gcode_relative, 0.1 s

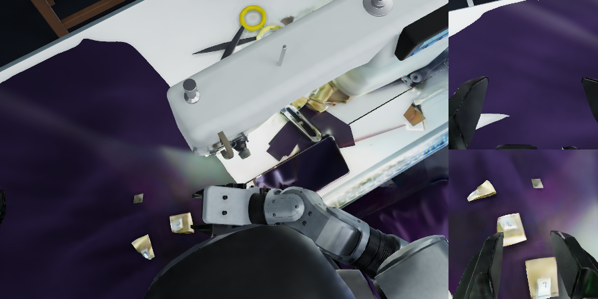R 187 9 52, 42 72 -55, 86 -51 0, 41. L 347 294 107, 74 -28 -61, -33 -94 4, 82. Camera 108 4 723, 21 -11 -97, -47 -88 0

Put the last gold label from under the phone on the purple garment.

T1 G91 G1 X-1.9 Y-8.3 Z0.7 A0.1 B0.0 C-0.4 S41.4
